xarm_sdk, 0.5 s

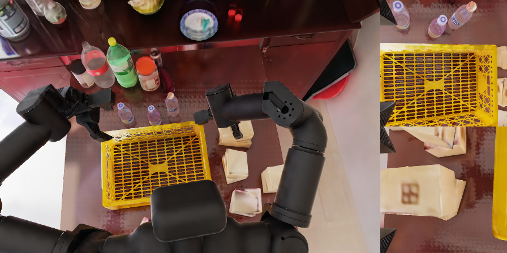R 455 -239 168, 3 -33 -94, 100 8 0, 103. L 434 238 331, 0 -34 -94, -100 0 0, 103. Camera 17 -20 1313, 37 -2 -93, -9 -100 -2
right.set_servo_cartesian([454.5, -238.9, 168.1, 179.9, 19.6, 94.4])
right.set_gripper_position(848)
left.set_servo_cartesian([433.7, 238.2, 331.5, -180.0, -19.8, -90.2])
left.set_gripper_position(850)

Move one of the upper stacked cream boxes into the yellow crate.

right.set_servo_cartesian([455.3, -241.3, 138.1, 179.9, 19.6, 94.4])
right.set_gripper_position(847)
left.set_servo_cartesian([433.5, 238.0, 331.6, -180.0, -19.8, -90.2])
left.set_gripper_position(847)
